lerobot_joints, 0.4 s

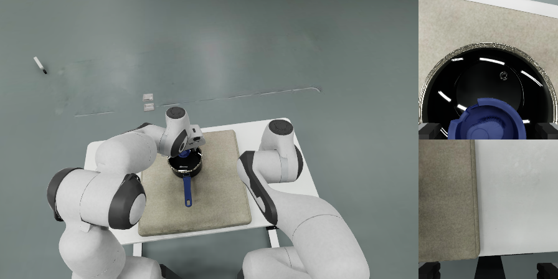R joints 1 -38 0 -158 0 120 45, 331 -246 301, -1 0 -100, 1 -100 0, 78. L joints -6 10 -14 -131 4 140 7, 502 75 184, 0 0 -100, 28 -96 0, 78. Camera -83 -38 1177, 54 0 -84, -4 -100 -2
{"right_j1.pos": 0.5, "right_j2.pos": -37.6, "right_j3.pos": -0.1, "right_j4.pos": -158.5, "right_j5.pos": 0.0, "right_j6.pos": 120.3, "right_j7.pos": 45.2, "right_grip.pos": 100, "left_j1.pos": -5.9, "left_j2.pos": 9.6, "left_j3.pos": -13.7, "left_j4.pos": -130.5, "left_j5.pos": 3.8, "left_j6.pos": 139.9, "left_j7.pos": 6.6, "left_grip.pos": 100}

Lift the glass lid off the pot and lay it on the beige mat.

{"right_j1.pos": 0.5, "right_j2.pos": -37.6, "right_j3.pos": -0.1, "right_j4.pos": -158.5, "right_j5.pos": 0.0, "right_j6.pos": 120.3, "right_j7.pos": 45.2, "right_grip.pos": 100, "left_j1.pos": -5.9, "left_j2.pos": 9.9, "left_j3.pos": -13.5, "left_j4.pos": -131.1, "left_j5.pos": 3.9, "left_j6.pos": 140.8, "left_j7.pos": 6.5, "left_grip.pos": 100}
